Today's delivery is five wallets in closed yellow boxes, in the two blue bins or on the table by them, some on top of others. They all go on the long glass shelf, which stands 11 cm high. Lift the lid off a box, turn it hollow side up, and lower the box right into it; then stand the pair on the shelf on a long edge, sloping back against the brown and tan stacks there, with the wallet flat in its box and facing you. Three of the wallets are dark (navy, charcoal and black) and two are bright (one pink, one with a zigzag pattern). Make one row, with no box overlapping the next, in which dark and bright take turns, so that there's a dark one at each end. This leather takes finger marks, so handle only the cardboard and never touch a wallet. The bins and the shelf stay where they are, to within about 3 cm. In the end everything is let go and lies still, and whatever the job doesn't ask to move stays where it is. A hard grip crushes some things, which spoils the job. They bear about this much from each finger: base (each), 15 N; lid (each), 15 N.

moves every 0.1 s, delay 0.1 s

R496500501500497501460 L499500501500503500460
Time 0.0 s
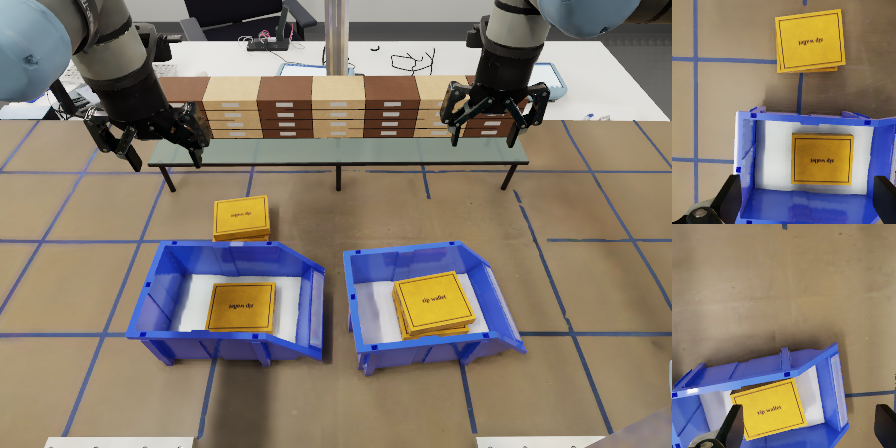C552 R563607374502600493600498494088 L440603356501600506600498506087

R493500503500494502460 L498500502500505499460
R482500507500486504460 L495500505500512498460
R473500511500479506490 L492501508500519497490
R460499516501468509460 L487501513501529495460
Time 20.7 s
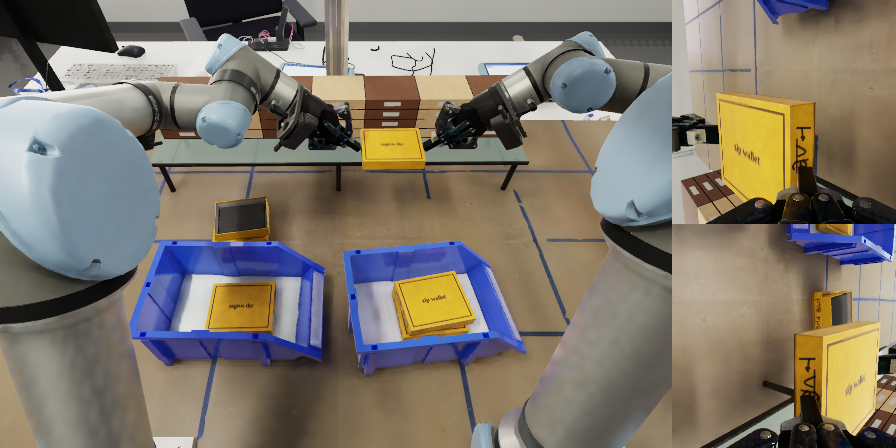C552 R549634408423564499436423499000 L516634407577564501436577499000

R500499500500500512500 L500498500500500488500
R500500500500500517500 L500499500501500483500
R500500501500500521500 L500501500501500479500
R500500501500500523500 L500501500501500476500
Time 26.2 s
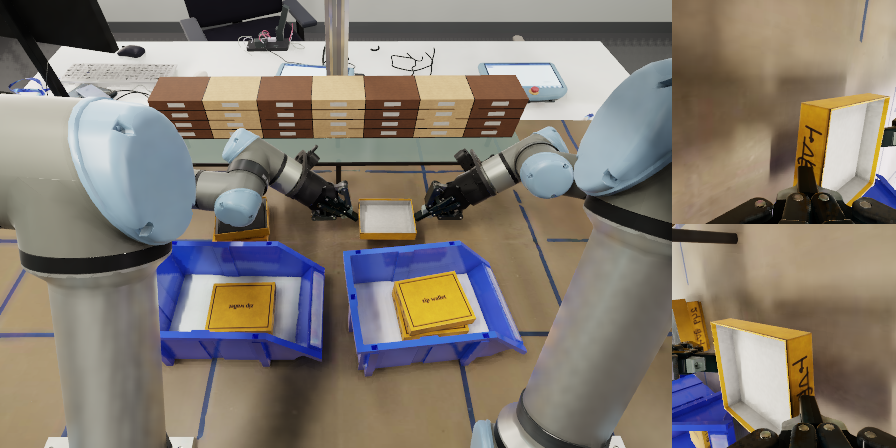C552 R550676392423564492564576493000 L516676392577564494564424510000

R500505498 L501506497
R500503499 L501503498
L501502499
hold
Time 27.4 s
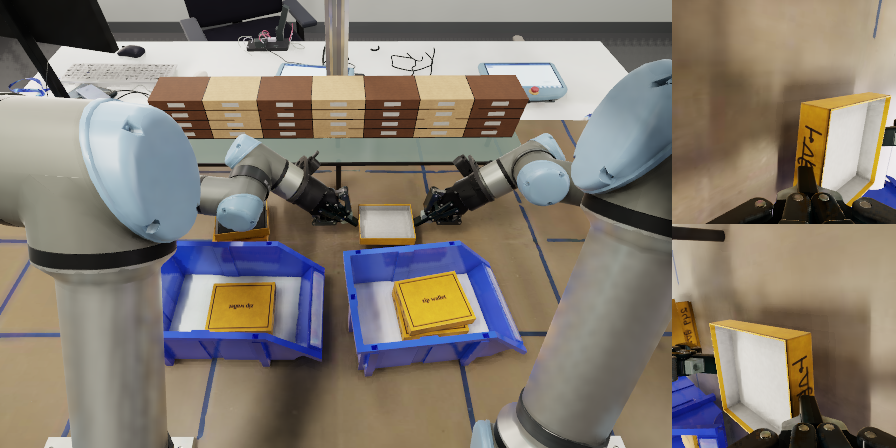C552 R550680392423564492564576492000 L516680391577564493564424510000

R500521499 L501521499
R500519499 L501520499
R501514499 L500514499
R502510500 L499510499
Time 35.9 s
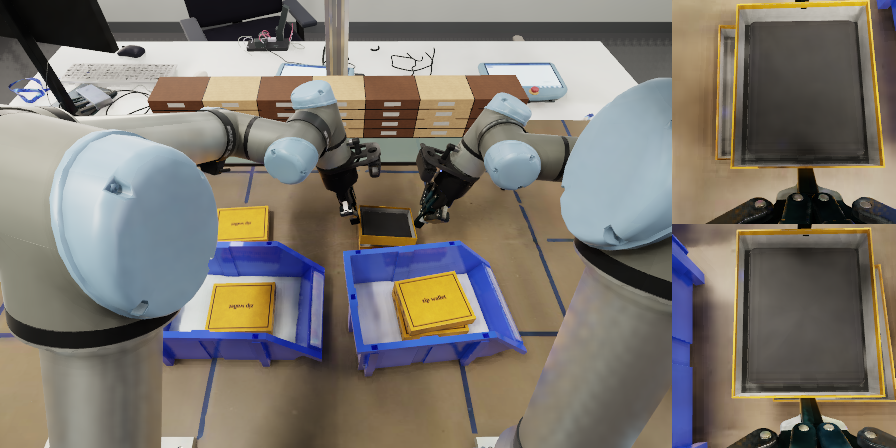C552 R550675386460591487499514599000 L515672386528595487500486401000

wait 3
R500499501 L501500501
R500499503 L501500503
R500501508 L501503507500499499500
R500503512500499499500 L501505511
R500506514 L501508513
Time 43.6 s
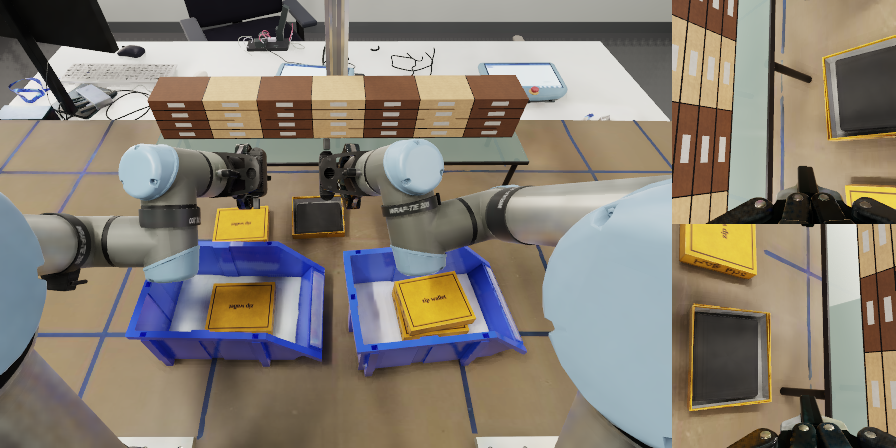C552 R495644394466564569498426568000 L458644394534563570501574432000

R370496502513500502500 L372496501513500502500
R380498512507500501500 L380499511507500501500
R388500522503500501500 L388499521503500501500
R402500535 L401500535
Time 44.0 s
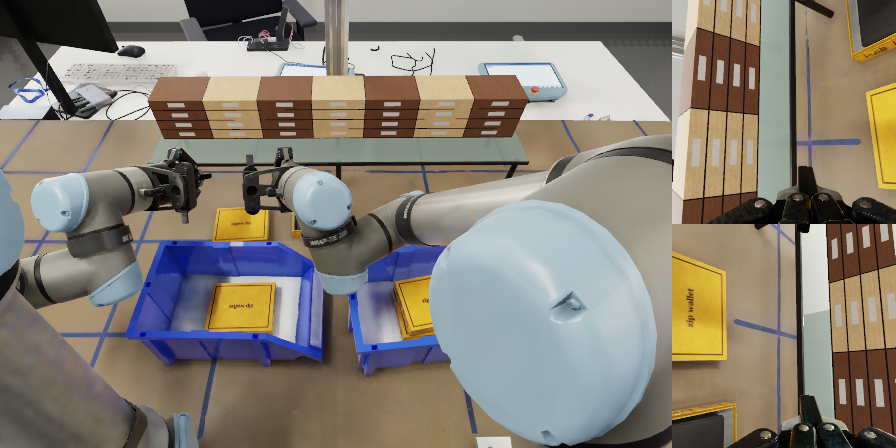C552 R465643396465556575499419559000 L428643396534556576500580441000

R413501547 L413500546
R431501558 L431500558
R446501567 L446501566
R464503572 L463503571
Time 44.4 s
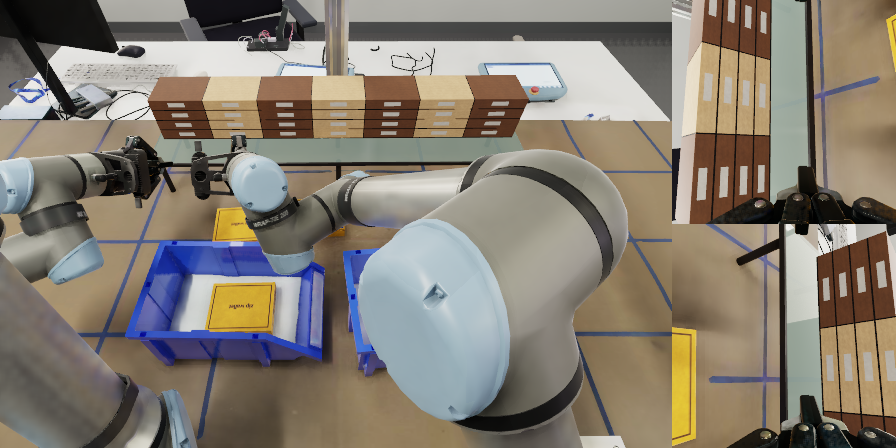C552 R445643408464555575499419559000 L409643407533556576500581441000

R478505575 L477505574
R489509574 L487509572
R495512571 L493511570
R498513562 L497513561
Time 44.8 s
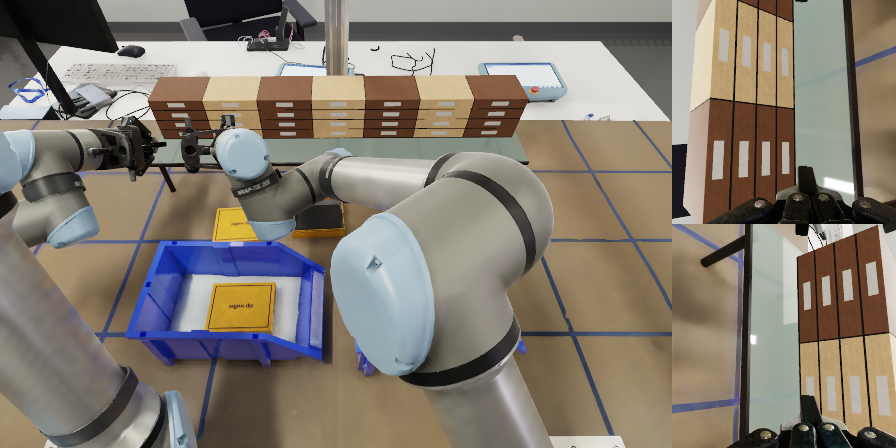C552 R439644425464555575499419559000 L403644425533556576500581441000

R499514554 L498514553
R500512540 L499512539
R500510529 L499510527
R501507518 L499507516
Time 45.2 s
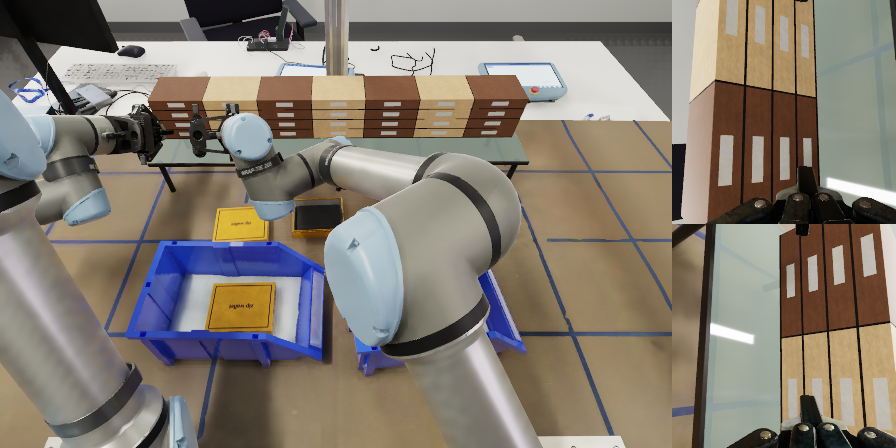C552 R439647437464555575499419559000 L403647437533556576500581441000

R501505511 L500504509
R501503506 L500503505
R501502504 L500502502
R501502502
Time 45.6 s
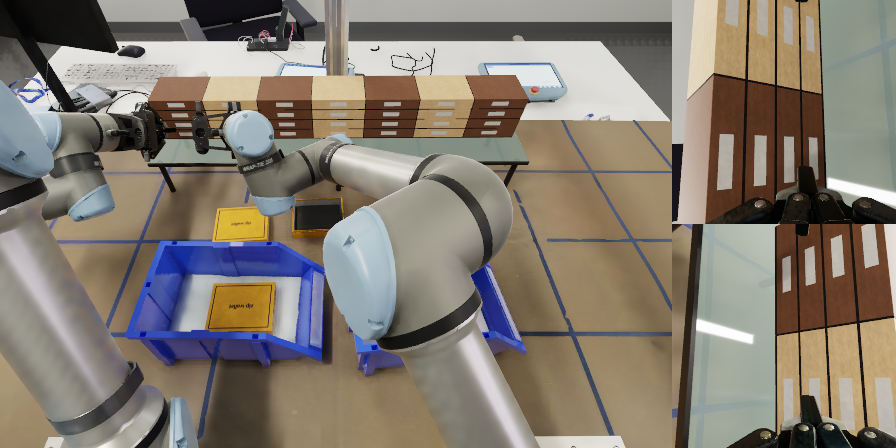C552 R439648439464555575499419559000 L403648439533556576500581441000

R501502502
R501501502
hold
hold
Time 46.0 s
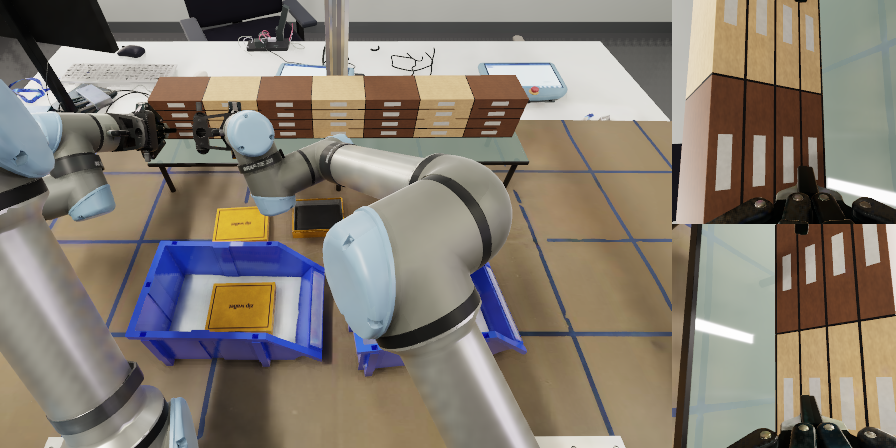C552 R439648440465555575499419559000 L403648439533556576500581441000

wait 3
R501500494 L498500495
R503500490 L497500491
R510500477 L499500478
R517498466 L502499467
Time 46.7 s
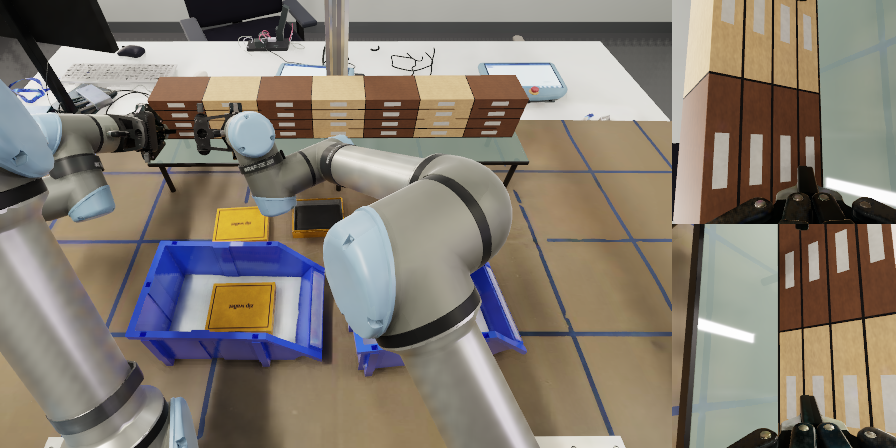C552 R440649439465556575499419559000 L403648438533556576500580441000

R530497452497500500500 L517499453497500500500
R542498442493500500500 L530499442494499500500
R557498434485500499500 L550499433485499500500
R570498429478499499500 L565499427478499499500
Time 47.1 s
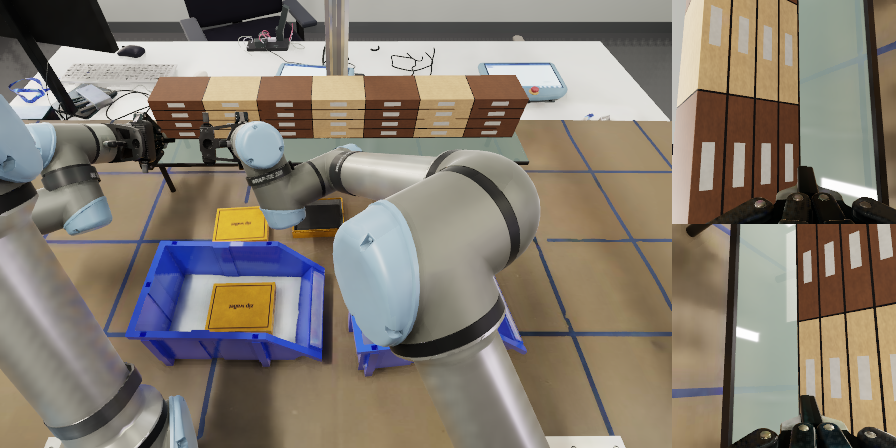C552 R447649427465558573499422562000 L407648427533558574501578438000

R584498430469499499500 L581499427469499499500
R594498431462499499500 L592499429462499499500
R601498441456499499500 L601500439456499499500
R606498450451499499500 L606501448451498499500
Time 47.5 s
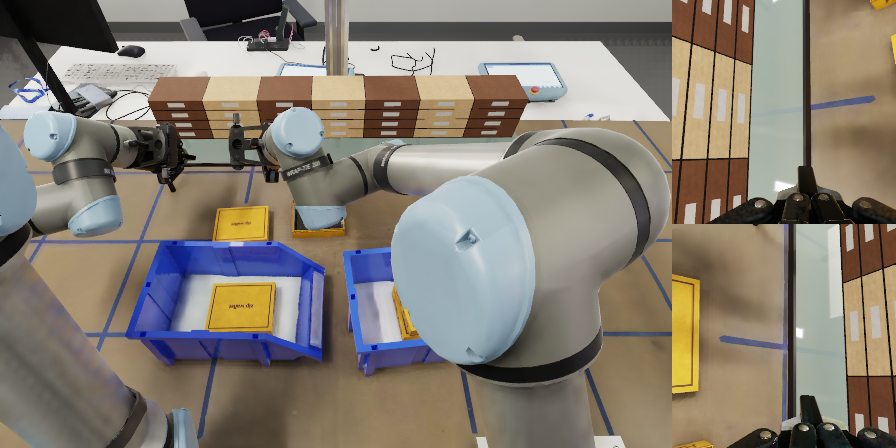C552 R467649412465576555497441580000 L427649410533576556502559419000

R605505465449499499500 L605506463449498499500
R603510476448499499500 L603511474448499499500
R595522485451499499500 L595522483451499499500
R586530492454499499500 L587533489453499499500
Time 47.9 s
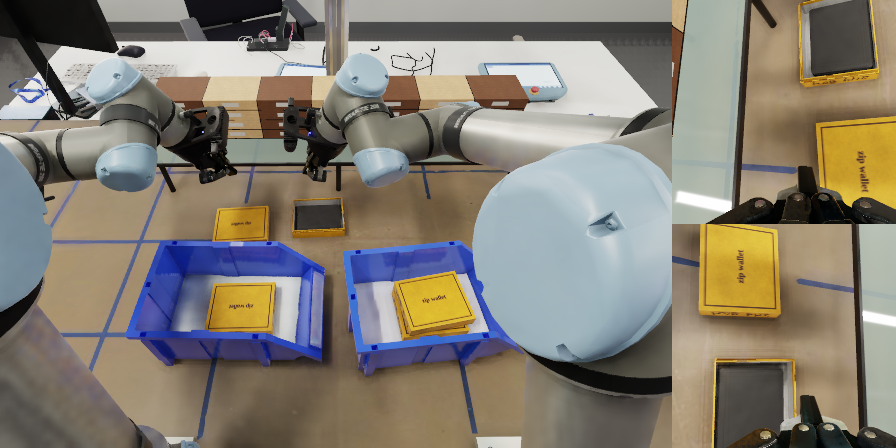C552 R493652404466592518495480598000 L452651402534592520504520402000

R571540495460499499500 L571544493460499499500
R558550497466500499500 L558552495466499499500
R539555498475500499500 L540556497475500499500
R525558499483500499500 L526559498483500500500
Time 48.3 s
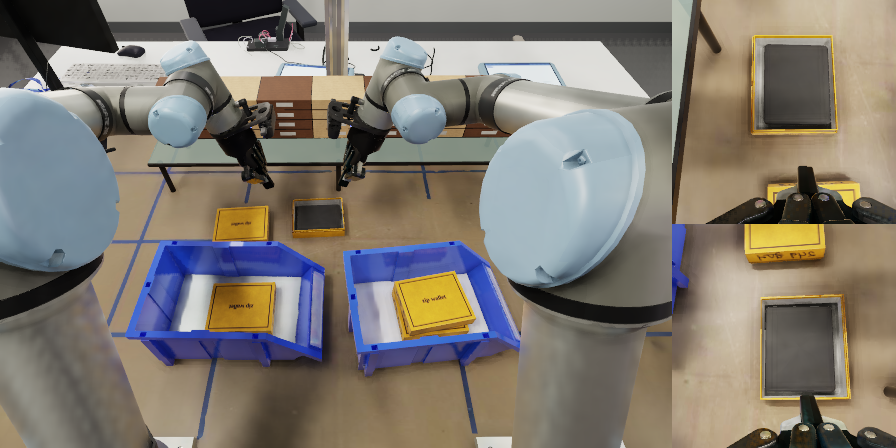C552 R509662403467593487495512599000 L468661400535593490505488401000

R514555499490500500500 L515555499490500500500
R507551499494500500500 L508551499495500500500
R503541500 L504541499
R502532499 L502531500
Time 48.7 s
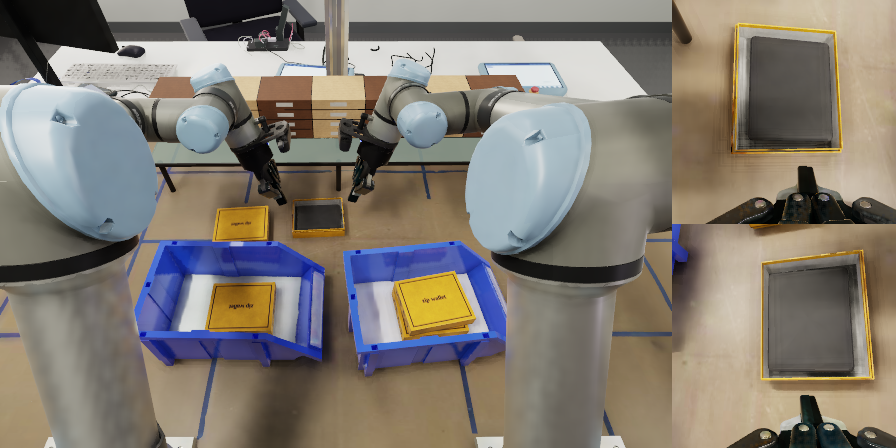C552 R512674403467592479495520598000 L472674400535592483505480402000

R501521499 L501521499
R501513499 L501513499
R500507499 L501507499
R500504499 L501504499
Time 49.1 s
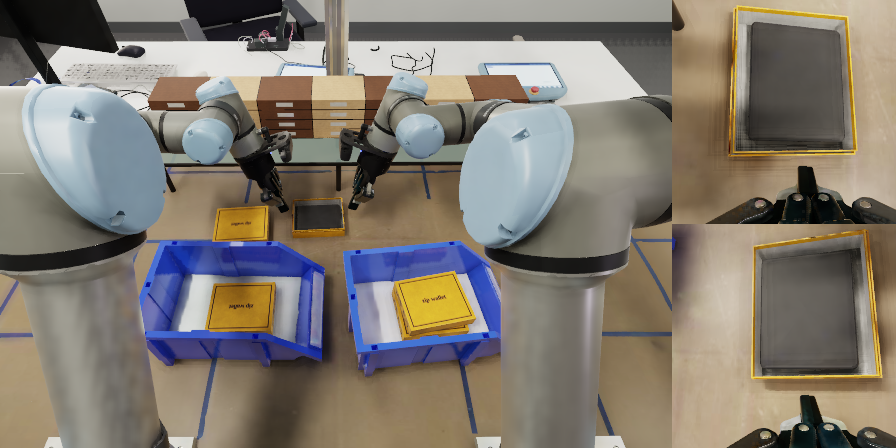C552 R513679403467592479495521598000 L472679400535592482505480402000

R500502499 L501502499
hold
hold
hold
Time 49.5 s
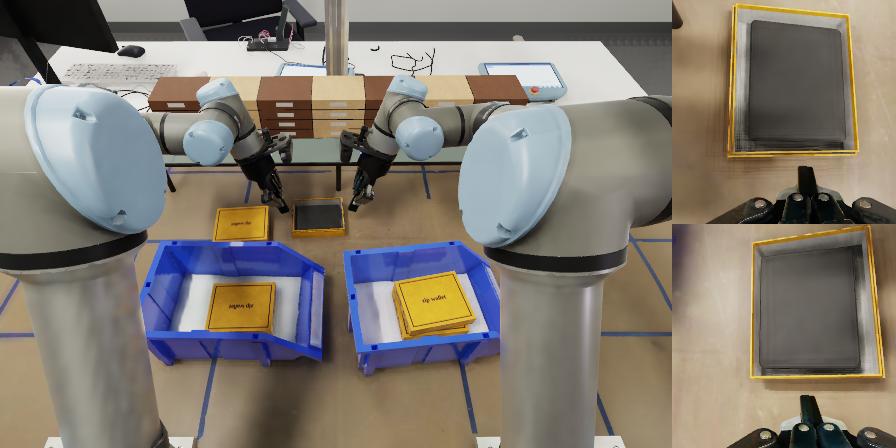C552 R513680403467592478495521598000 L472680400535592482505479402000

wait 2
R499501501 L499503500
R498504501 L498505500
R498508501500499500500 L498509500500499500500
R498512501 L497512500
R497515502 L497514500
R498513502 L497512500
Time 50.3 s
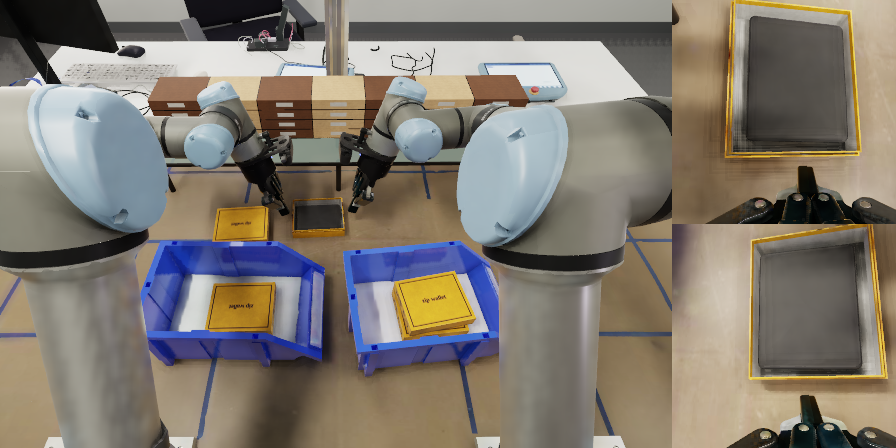C552 R512682403467592478495521598000 L472682400535592482505479402000

R498513502 L498513500
R499514501 L498514500
R499514501 L499514500
R497512500 L501512501
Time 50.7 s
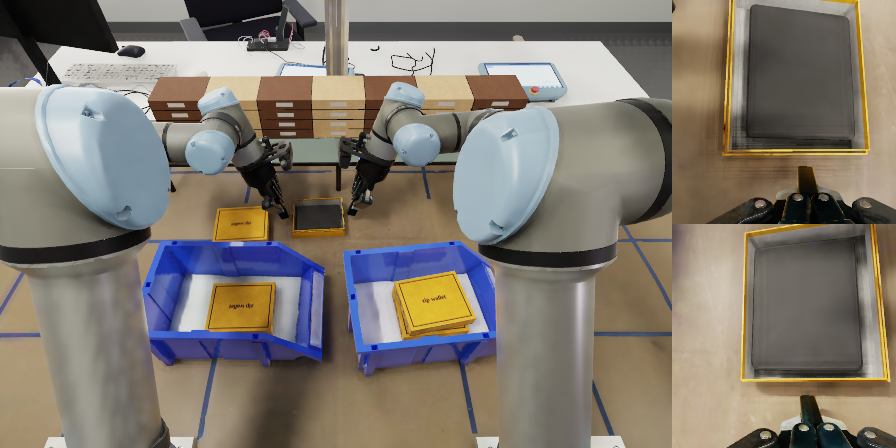C552 R512685403467592478494521598000 L472685400535592483505479402000

R496510499 L503509501
R494507499 L505506501
R492505499 L507503501
R493503499 L506501501
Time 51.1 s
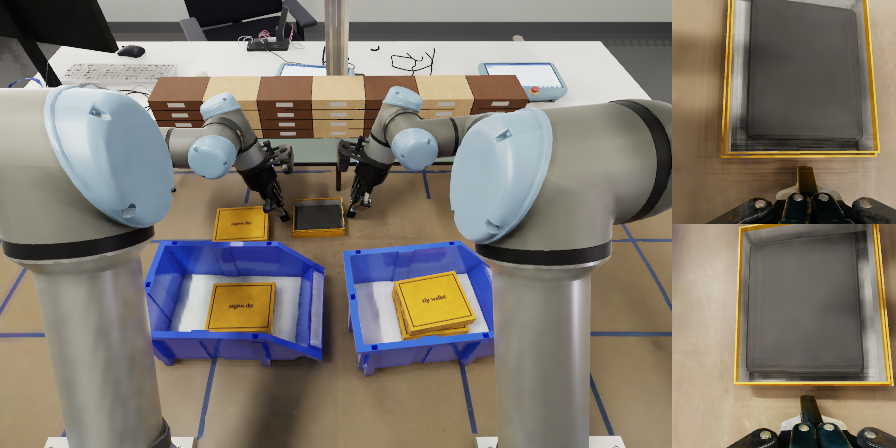C552 R511687403467592478494521598000 L472687400535592482506479402000

R494502500 L505500501
R496500501 L503499502
R497500501 L502499501
R498500501
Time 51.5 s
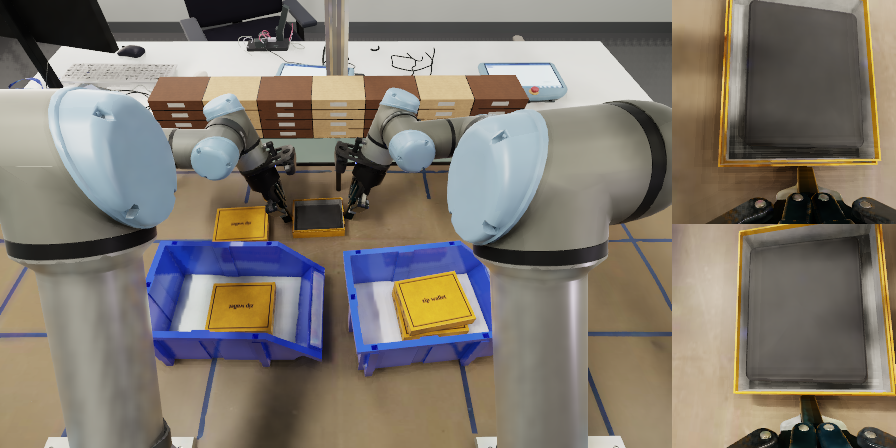C552 R510687403467592478494521598000 L473688400535592482506479402000

R498500501
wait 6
R499497500 L501496501
R499494500 L501493501
R499485500501499500500 L501484501
R499476500502499500500 L501476501502500500500
R498464500507499500500 L500464502506500500500
R497455501511500501500 L499455502511500500500
R491447500517500501500 L493446501517500501500
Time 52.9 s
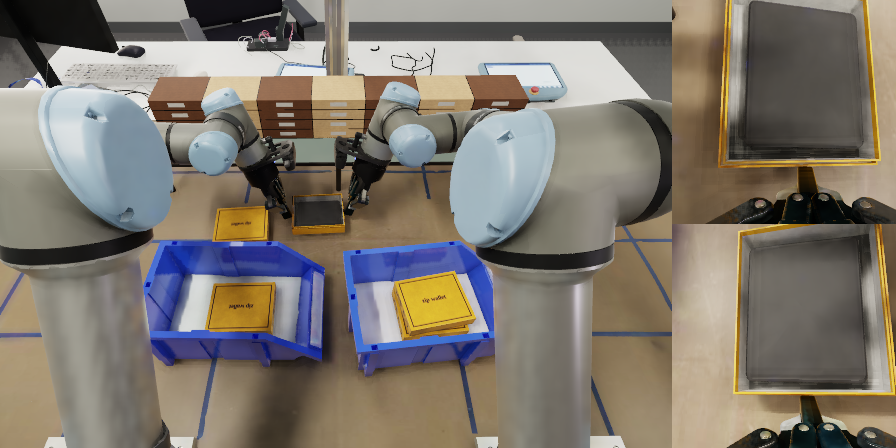C552 R510682403467593480494519598000 L473682400535592485506481402000

R486441500522500502500 L488440501522500501500
R477436500529500502500 L479435502529500502500
R469432500533500503500 L471432502533501502500
R460432499538501503500 L462432502538501503500
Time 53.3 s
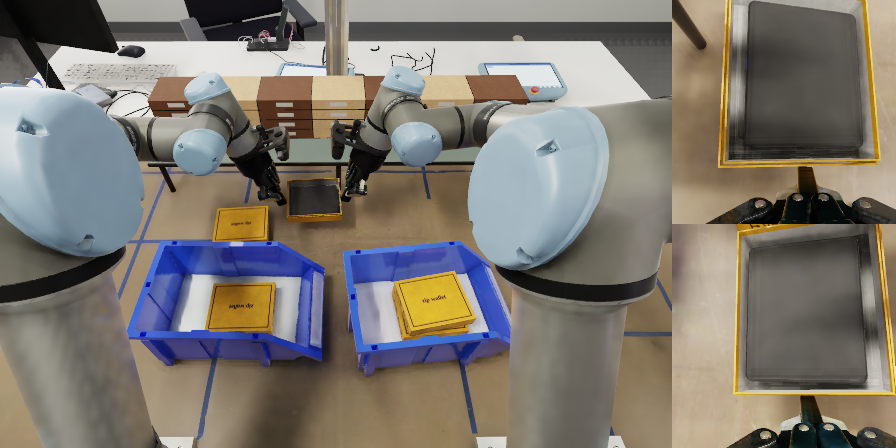C552 R506668403466594499494499600000 L470668400534594503506501400000

R453432499542501503500 L455433502542501503500
R446438499544501503500 L447438501544501503500
R440442498546501503500 L441443501546501503500
R434452498546501504500 L436452501546502503500
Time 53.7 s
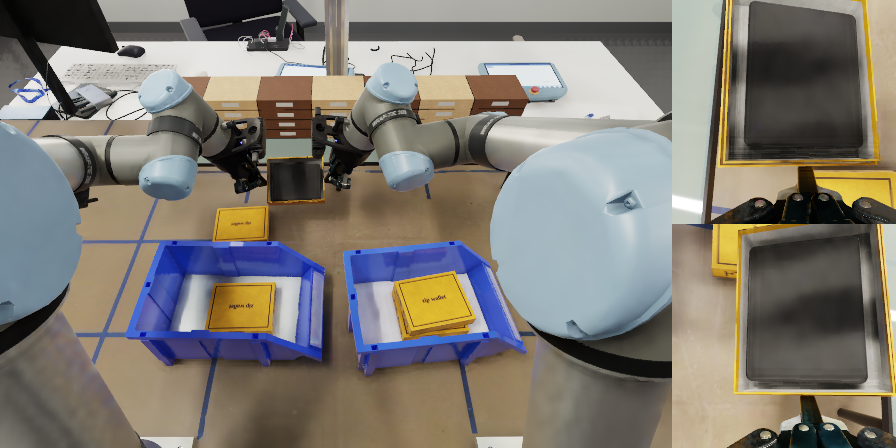C552 R495653404465588531495465593000 L458653401532588534505535406000

R430460497545501504500 L432460500546502503500
R427472497543501504500 L429471500543502503500
R425483497540502503500 L427480500541502502500
R425490498535502503500 L427487501536502502500
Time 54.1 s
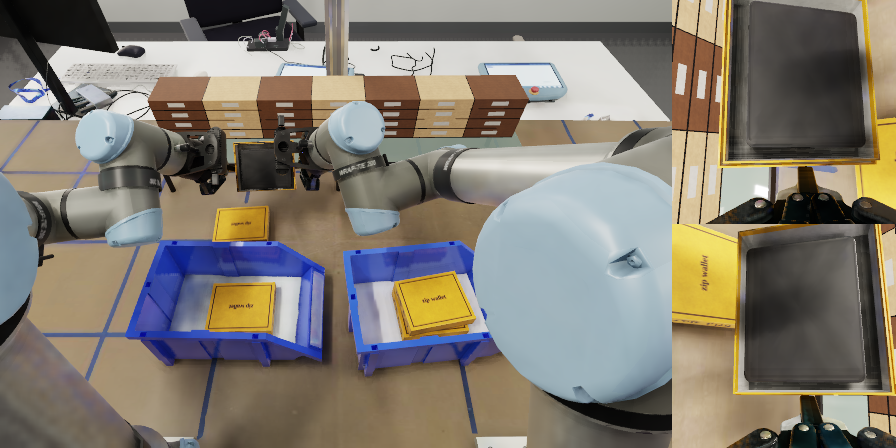C552 R478644404464570562496433574000 L442645402532570564503567425000

R425494499531502502500 L427492502532502502500
R428496505524502502500 L429495508525502502500
R430497511519501501500 L431497513519502501500
R435498520513501501500 L436498522512501501500
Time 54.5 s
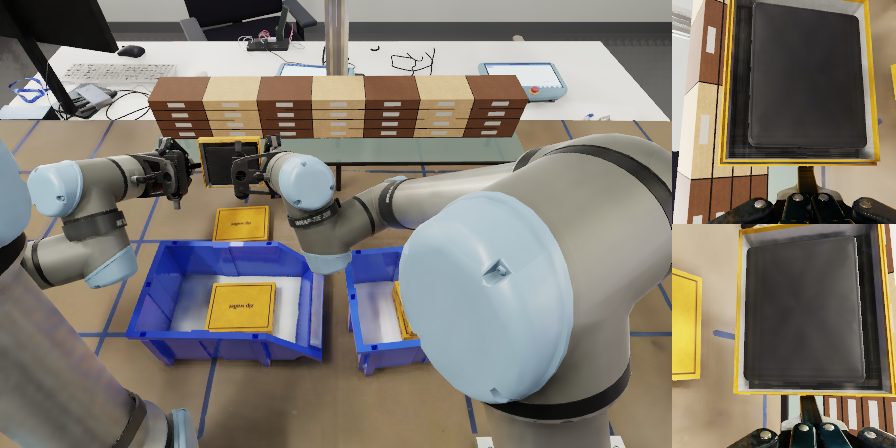C552 R461643405464553577498417556000 L424643404532552579502583444000

R439499527508501501500 L441499529508501501500
R446499535504501500500 L448498538504501501500
R453499541 L454499544
R462500547 L464499550
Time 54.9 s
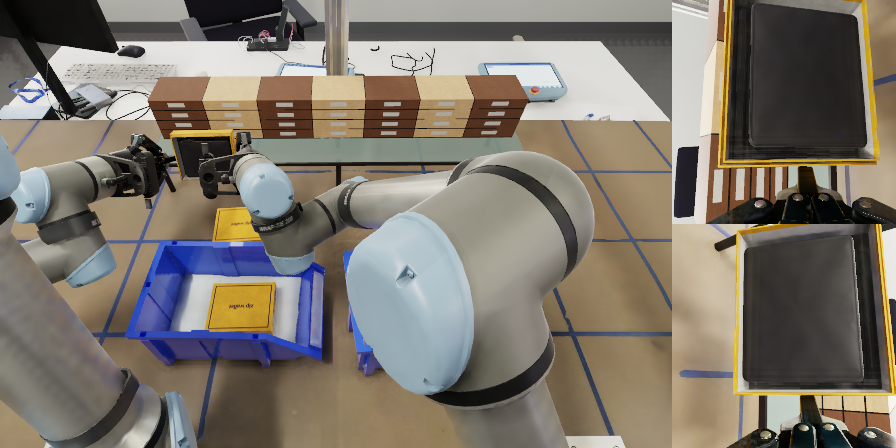C552 R447643413465547581499414550000 L410643411532548582501586449000

R469500551 L471500553
R478503552 L481502554
R486505553 L488504555
R492508550 L494507552
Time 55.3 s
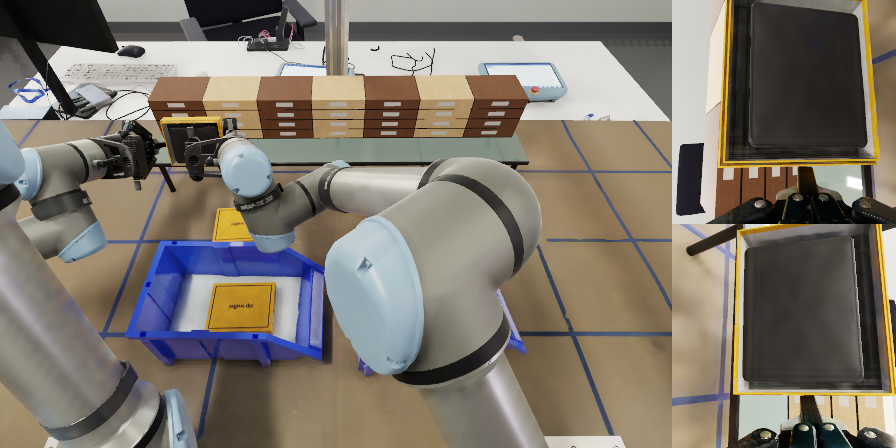C552 R440643425465547581499414550000 L404643424533548582500586450000

R495511547 L497510548
R497512541 L499511541
R498512535 L500512535
R498510525 L501510526
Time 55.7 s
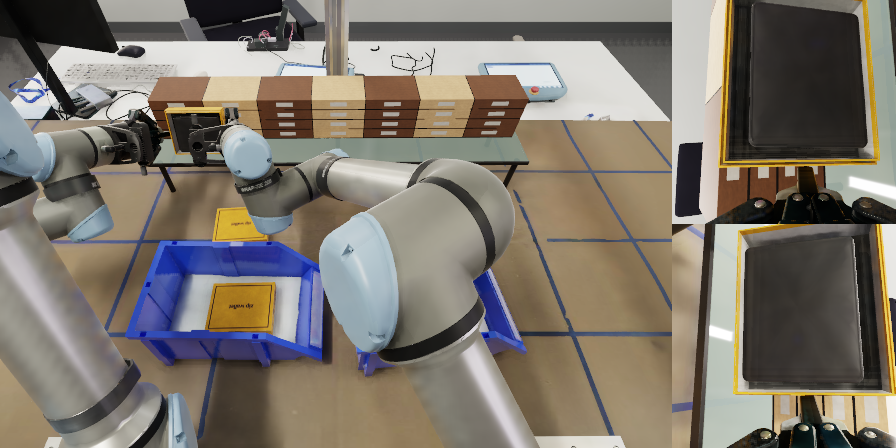C552 R439646436465547581499414550000 L403646435533548582500586450000

R499508517 L501508518
R499506510 L501505511
R499503505 L501503507
R499502503 L501501504
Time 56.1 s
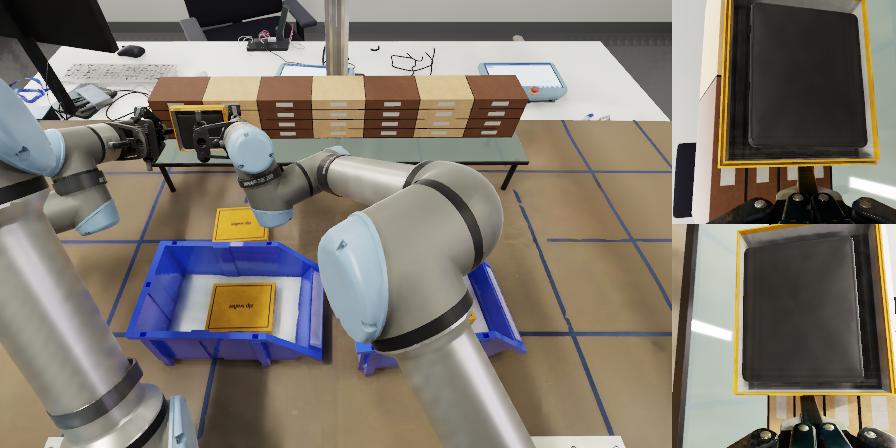C552 R439648440465547581499414550000 L403648439533548582501586449000

R498501501 L501500502
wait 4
R499501501 L501500502
R499503501500500501500 L501501503501501500500
R498504503 L501502505
R498505504500501501500 L501502507500502501500
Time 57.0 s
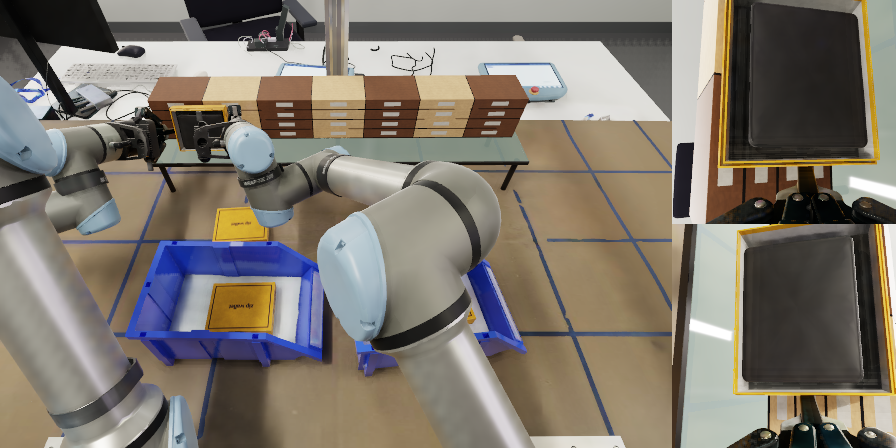C552 R439648440465547581499414550000 L403648439533548582500586450000

R499504503 L501502506
R499503502 L501501504
R501502501 L500500503
R503501501 L498500502
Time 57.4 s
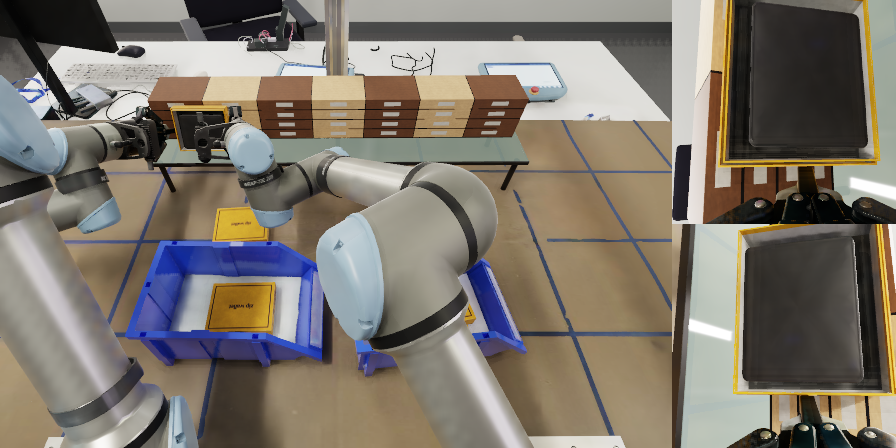C552 R439649441466547581500414550000 L403649441533548581499586449000

R503495495 L498494495
R503491489 L498490489
R504478475 L498478475
R503466463 L499467463
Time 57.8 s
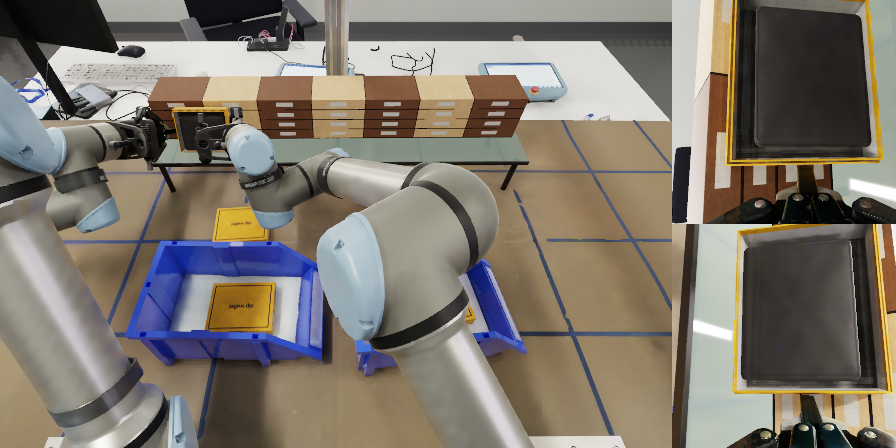C552 R440649440466547581500414551000 L403648439534548581499586449000

R510457445500499499500 L506458445500501502500
R517450431499497497500 L514451431499502504500
R530451420496491490500 L526452419496508510500
R540454413493485483500 L536455412493513517500
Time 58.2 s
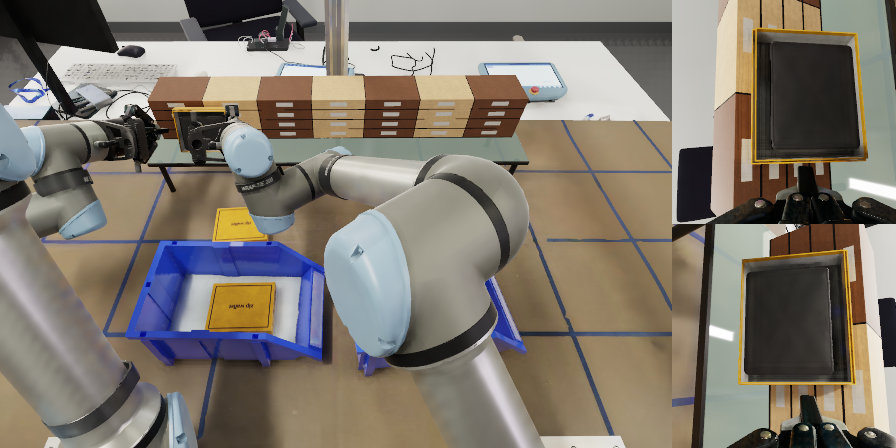C552 R442638426465549580498414551000 L405638426534549580497586449000

R549470417490474475500 L545471414489522524500
R555484422487466469500 L550485418486529531500
R556506434486455465500 L551508428483539534500
R555524443484447464500 L549526437481547535500
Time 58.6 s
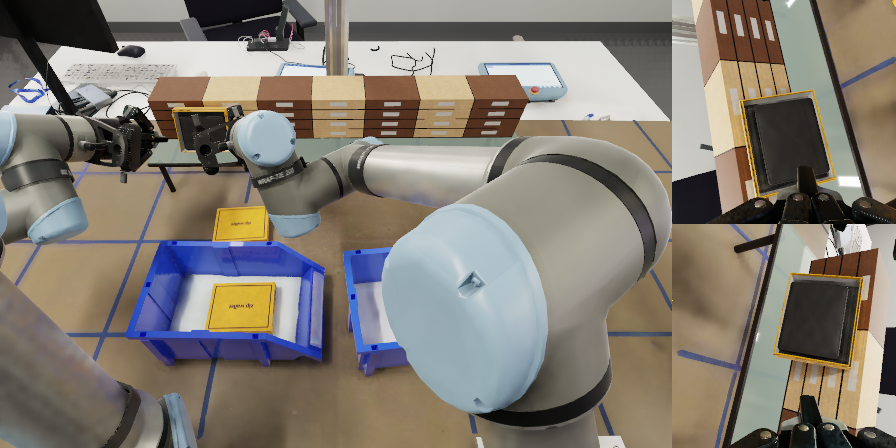C552 R453632407461563567468423555000 L415631406536564568470577444000

R544544457484440467500 L538546450481554531500
R534558468484435471500 L528558462481558527500
R522570480485435479500 L518570474483558520500
R513577488486436485500 L510579483484557514500
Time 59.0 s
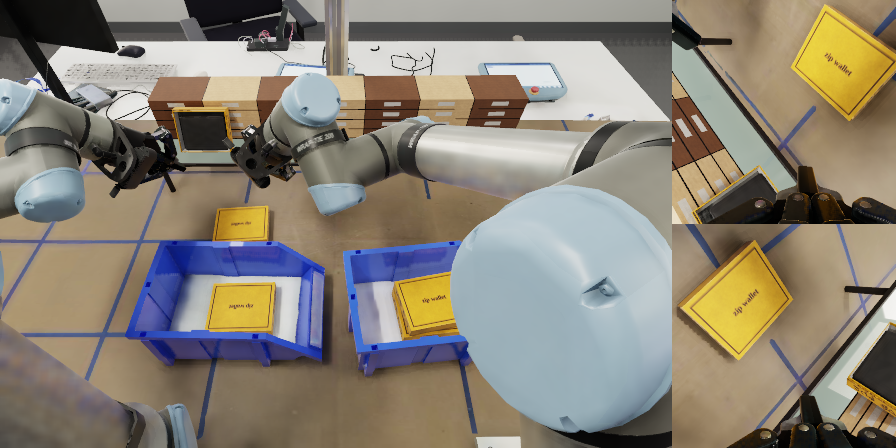C552 R463643397456583535424445536000 L424643395541583539429555456000

R507581495488444491500 L505581490487551508500
R503582498490451496500 L503582494489544504500
R501575500492465499500 L501575497492533501500
R501568500494475500500 L500568498495523500500
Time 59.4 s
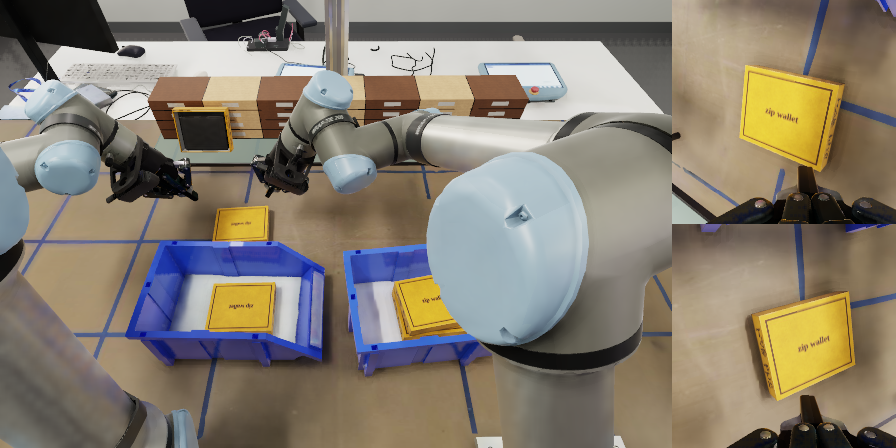C552 R464663396454589505411454503000 L425663392545588511413547483000

R501553501497485500500 L500553499497514500500
R501541501498492500500 L499540500499508500500
R501526501499496500500 L499525500500504500500
R500516501 L499515501
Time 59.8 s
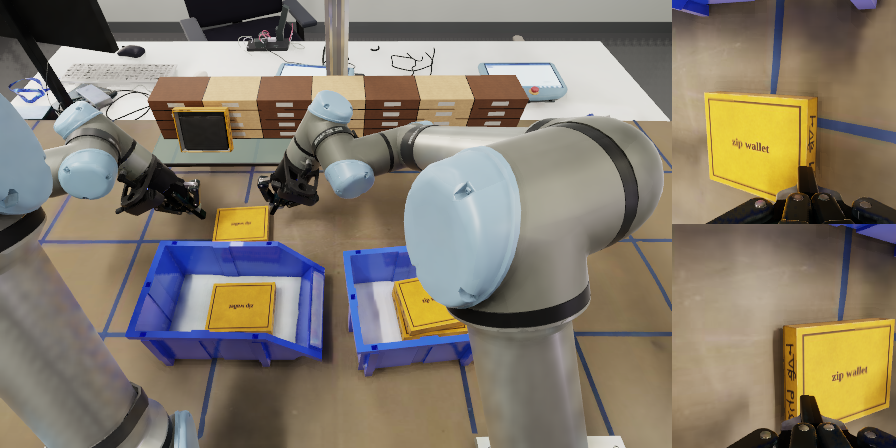C552 R465675396454589496412453493000 L425675392546588504412547492000

R500508501 L499508500
R500504501 L499504500
hold
hold
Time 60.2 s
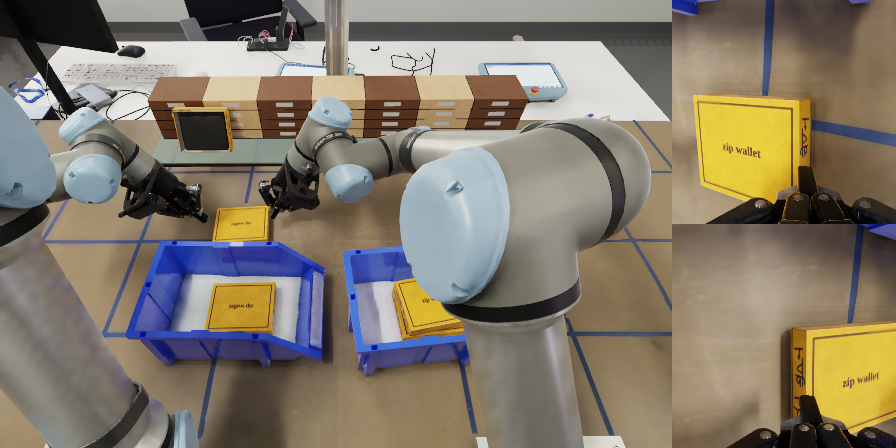C552 R465677396454588496412453493000 L425677392547588504412547493000

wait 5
R500502500 L500502500
R500505500 L501505500
R500509500 L501509500
R500512500 L501513500
R501515499 L501515500
R501513499 L501512500
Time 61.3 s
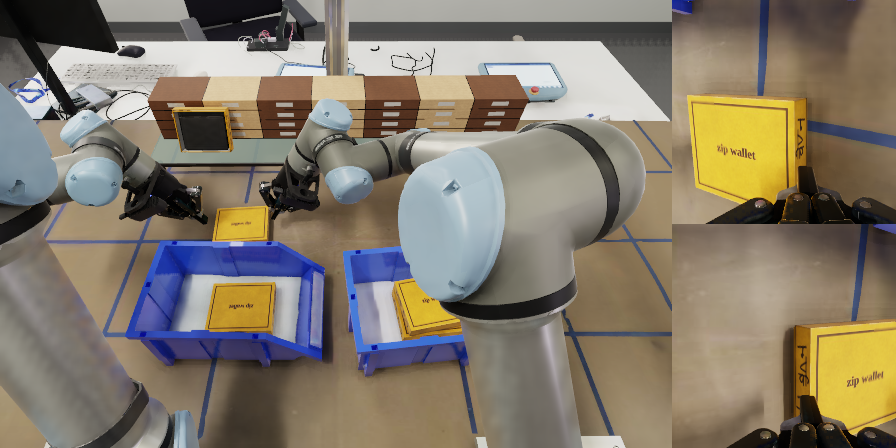C552 R465679396453588496412453493000 L425679392546588504412547493000

R501514498 L501513500
R500515499 L501513500
R500514499 L501513499
R498512498 L503511500
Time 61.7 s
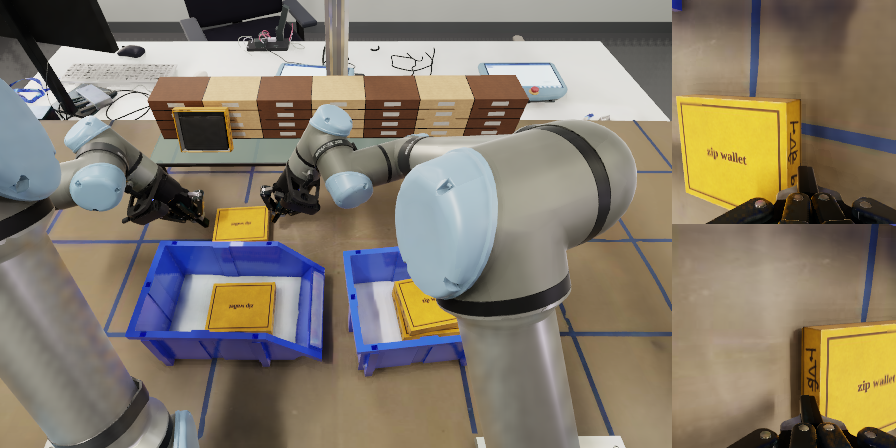C552 R465682396453588496412453493000 L425683392546588504412547493000

R497509498 L505508500
R494506498 L507505500
R492504497 L509503500
R493502498 L508502500
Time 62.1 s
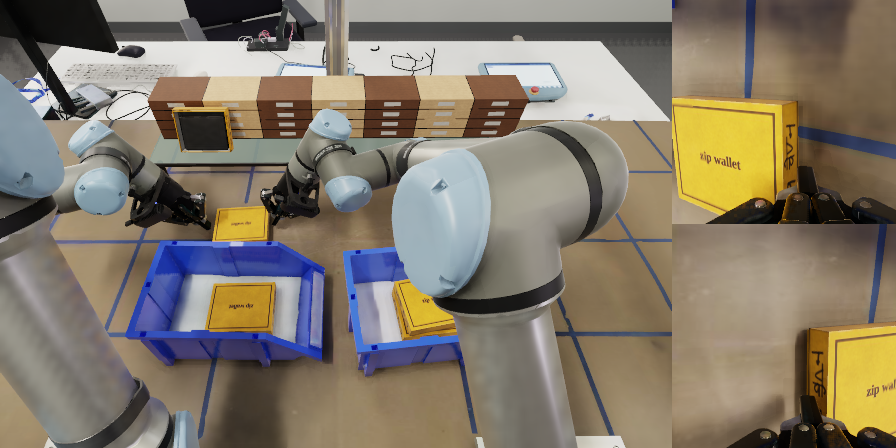C552 R464685396453588496412453493000 L426684392546588504412547493000

R494501499 L506501500
R496501499 L504500500
R498501499 L503500500
L502500500
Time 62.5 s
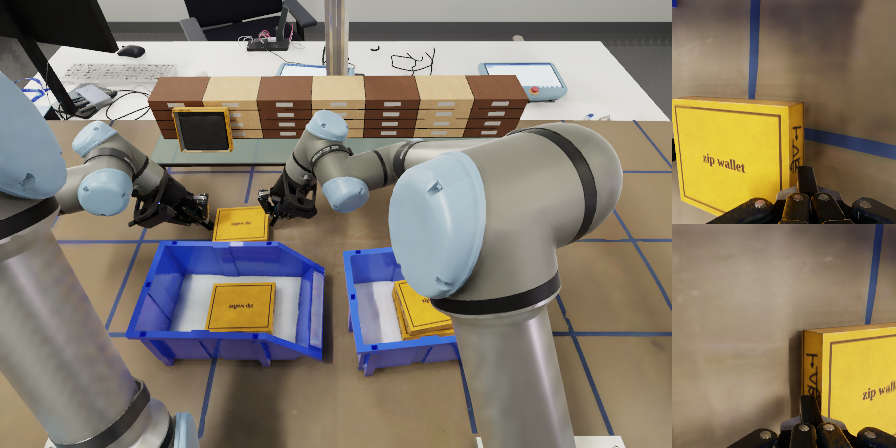C552 R463685396453588496412453493000 L427685392546589504412547493000

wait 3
R499497499 L501497500
R499494499 L501494500
R499485499 L500485500
R499476499 L500476500
R499463499 L500463501
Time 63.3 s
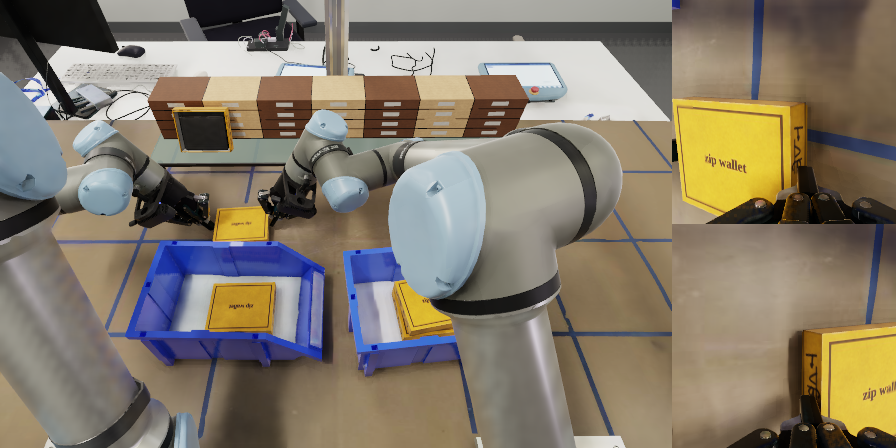C552 R463684396454589496412454493000 L428683392546588504412547493000

R499453499 L500454501
R502443500 L502445501
R504436501 L505438502
R511431502 L512432504
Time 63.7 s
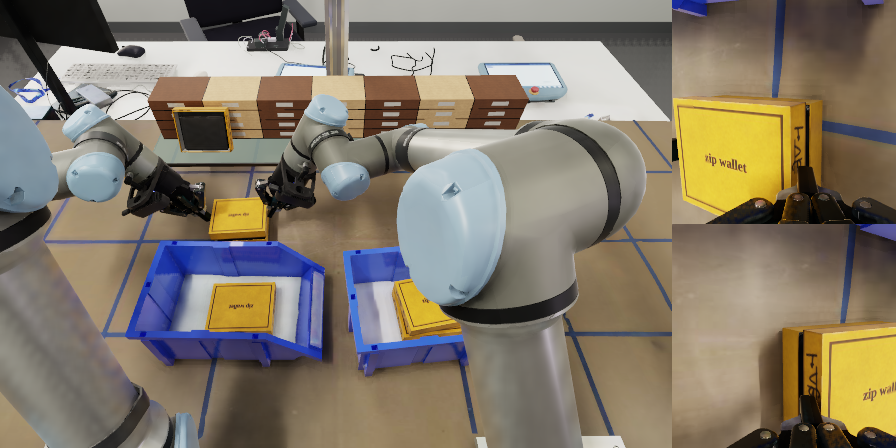C552 R463673396454589496412454493000 L428672392546588504412547493000

R518427504 L519428505
R527426507 L528426508
R535425508501501501500 L536426510500501500500
R544429511 L545429513
